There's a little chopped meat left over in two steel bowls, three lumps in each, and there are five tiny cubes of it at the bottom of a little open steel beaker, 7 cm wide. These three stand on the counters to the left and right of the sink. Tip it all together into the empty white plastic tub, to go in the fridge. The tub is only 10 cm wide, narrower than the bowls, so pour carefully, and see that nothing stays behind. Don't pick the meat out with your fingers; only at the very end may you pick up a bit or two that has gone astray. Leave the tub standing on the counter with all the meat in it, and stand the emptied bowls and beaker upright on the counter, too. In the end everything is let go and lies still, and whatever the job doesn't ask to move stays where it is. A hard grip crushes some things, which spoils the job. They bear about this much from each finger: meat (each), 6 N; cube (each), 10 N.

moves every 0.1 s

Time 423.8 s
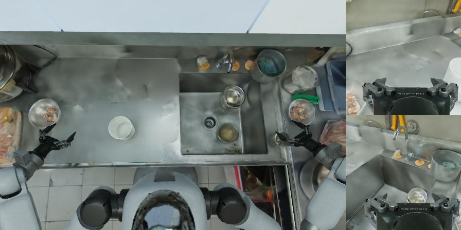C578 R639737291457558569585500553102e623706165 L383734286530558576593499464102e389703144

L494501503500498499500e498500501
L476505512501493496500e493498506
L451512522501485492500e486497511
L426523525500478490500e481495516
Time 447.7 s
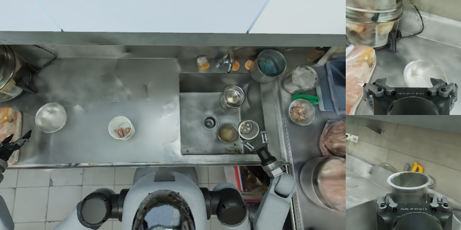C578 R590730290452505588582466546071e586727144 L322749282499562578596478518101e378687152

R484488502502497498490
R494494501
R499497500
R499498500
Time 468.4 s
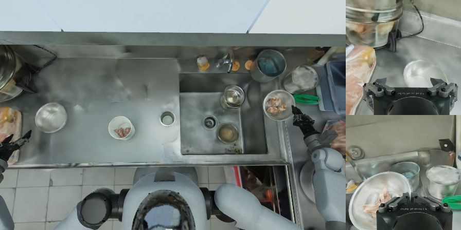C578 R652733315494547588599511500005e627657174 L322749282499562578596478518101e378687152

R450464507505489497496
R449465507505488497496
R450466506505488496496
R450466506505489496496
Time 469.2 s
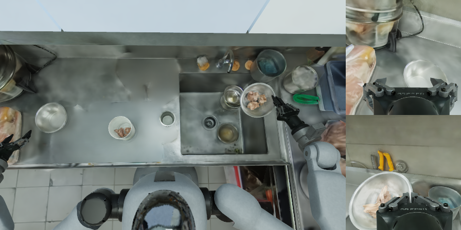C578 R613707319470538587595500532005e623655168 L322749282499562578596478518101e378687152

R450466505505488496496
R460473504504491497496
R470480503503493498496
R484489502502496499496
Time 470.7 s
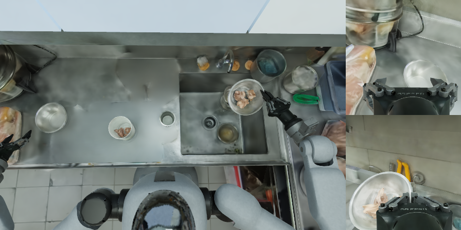C578 R597698322459535584589495545005e625658170 L322749282499562578596478518101e378687152

R483512515501494502496e517518520
R476514519501493502496e520523526
R468517523501491502496e523527534
R460518526501489502496e523531542
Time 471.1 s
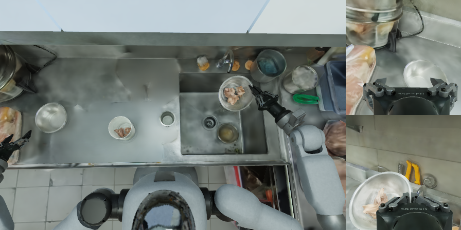C578 R585704330449532580583495555005e633668182 L322749282499562578596478518101e378687152

R452520529502487501496e523534550
R442519530503485501496e520536558
R432518530503484500496e515536565
R423516528503483499496e509535571
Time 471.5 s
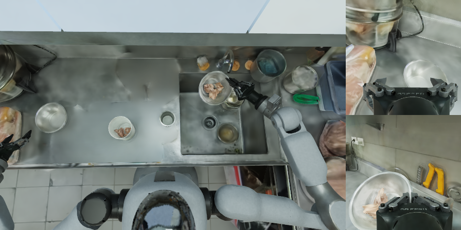C578 R561711341433530568570492571005e639682205 L322749282499562578596478518101e378687152

R415514525504482499496e501533576
R407512521505481498496e493530580
R401511515506480497496e485527582
R397508508507480496496e476521582
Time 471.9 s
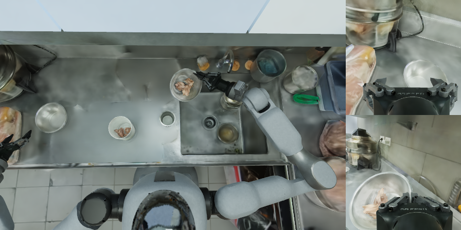C578 R523716348418528550547483586005e635693237 L322749282499562578596478518101e378687152

R394505501508480495496e468516580
R393504493508480494496e461511577
R394503486509480493496e454506572
R398502479510481493496e450501566
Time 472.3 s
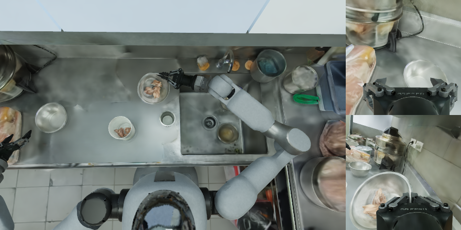C578 R481717344410531530520468593005e619697266 L322749282499562578596478518101e378687152

R403501473511482493496e447497558
R410502468511483494496e446494550
R419502466511485494496e447492542
R428503466510486494496e449491535
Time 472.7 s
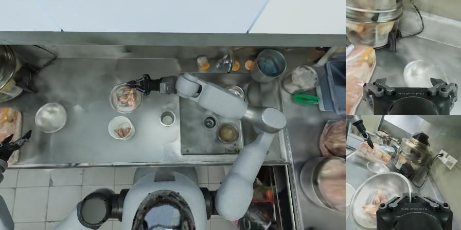C578 R446718331407535514495452588005e599695285 L322749282499562578596478518101e378687152

R438503466509488495496e453490528
R449504470508490496496e459491521
R460504475507492496496e466493516
R472503482505494497496e475494511
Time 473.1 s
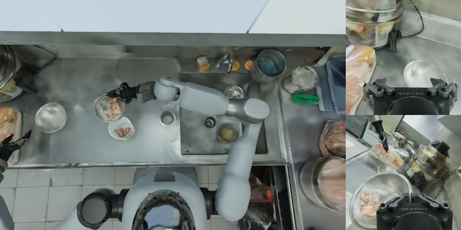C578 R427719319408539505480444580005e584692293 L322749282499562578596478518101e378687152

R484502490503497498496e485496506
R494502497e494499502
R499502501
R500501502
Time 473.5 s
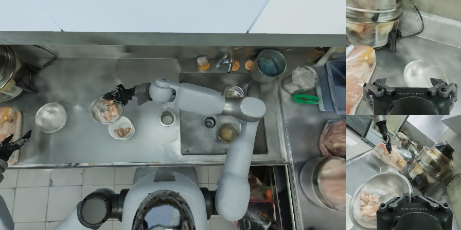C578 R424719317408540504478443579005e580691295 L322749282499562578596478518101e378687152

R500501502
R500501502
R499501501
hold
hold
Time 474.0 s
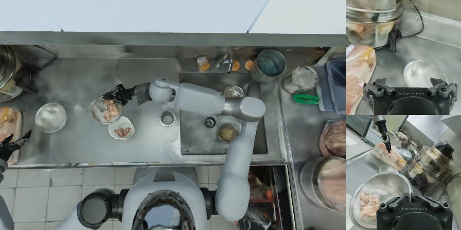C578 R424719317408540504478443579005e581691295 L322749282499562578596478518101e378687152

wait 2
R501500497504499502496
R502499493507498504496
R505498485511497507496
R507497480515497509496
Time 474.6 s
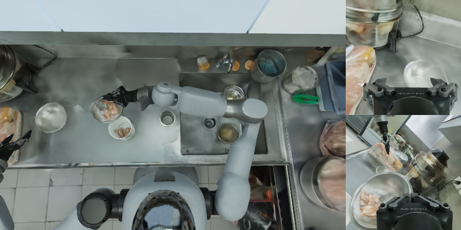C578 R425717316406532508482430570005e584693293 L322749282499562578596478518101e378687152

R509499476516497510496
R509500475516496510496
R509502477514496508496
R508502479512497507496
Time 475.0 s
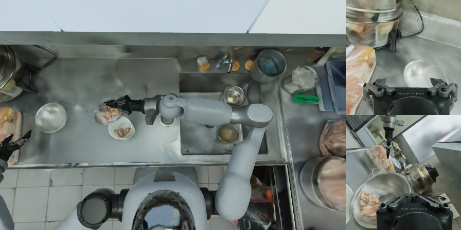C578 R428717308402517509490414551005e591698289 L322749282499562578596478518101e378687152

R507501482510497507496
R507501483508497507496
R507501486508498506496
R506500487507498505496
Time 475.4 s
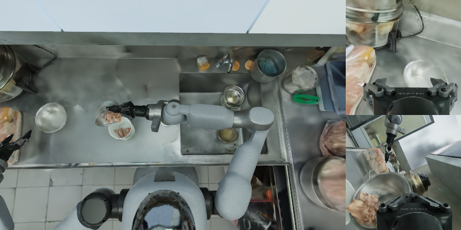C578 R431717303401506508497408539005e595702286 L322749282499562578596478518101e378687152

R506499487507498505496
R506499488507499505496
R506500487507499505496
R506499487507498505496
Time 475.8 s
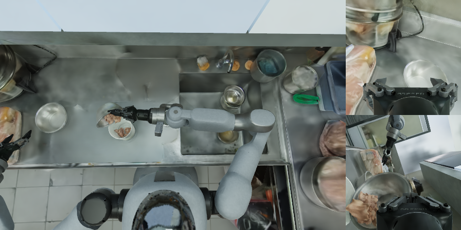C578 R433716299400498507504404528005e598705284 L322749282499562578596478518101e378687152

R507499487507498505496
R507500488507498506496
R507501487507498506496
R507502489507498505496
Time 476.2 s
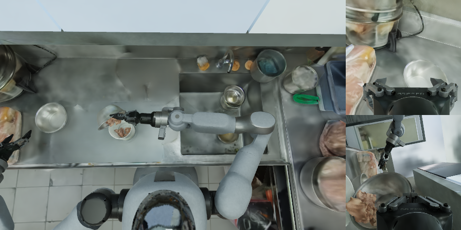C578 R436715294401489503511402517005e600708282 L322749282499562578596478518101e378687152

R507502490507498505496
R507502490507499505496
R507504491507499505496
R507504491507499506496
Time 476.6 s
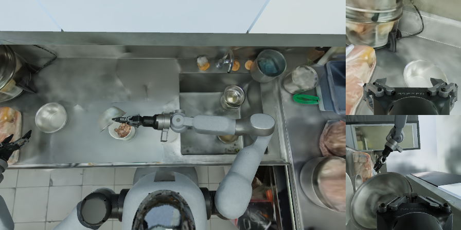C578 R439715290402480500519402506005e601710280 L322749282499562578596478518101e378687152

R507504491507499506496
R507505491506499505496
R508506491507498505496
R509506491508498506496
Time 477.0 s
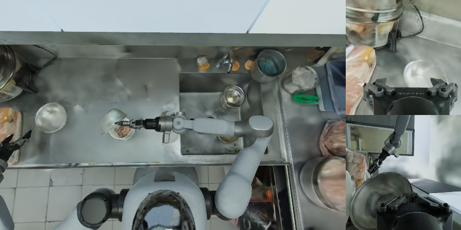C578 R442716286404472494528404496005e601713279 L322749282499562578596478518101e378687152

R507507494506499505496
R505506496504500503496
R500499501499500499496
R496492505495501497496
